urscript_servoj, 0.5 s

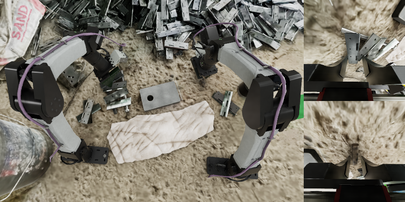R joints 17 123 93 -49 -1 -5, 396 -188 18, 16 6 -98, 39 -92 0, 36. L joints -4 117 85 -61 18 49, 341 256 34, -7 -31 -95, -79 -56 24, 51. Camera 57 -3 716, 28 6 -96, 8 -100 -4
servoj([0.3047, 2.1521, 1.6174, -0.8601, -0.0163, -0.0956]) # right
rq_move(148) # right
servoj([-0.0738, 2.0389, 1.4831, -1.0658, 0.3179, 0.8631]) # left
rq_move(105) # left

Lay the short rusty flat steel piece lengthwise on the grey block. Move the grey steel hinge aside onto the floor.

servoj([0.3067, 2.1590, 1.6197, -0.8508, -0.0171, -0.0987]) # right
rq_move(150) # right
servoj([-0.0733, 2.0412, 1.4765, -1.0171, 0.3179, 0.8546]) # left
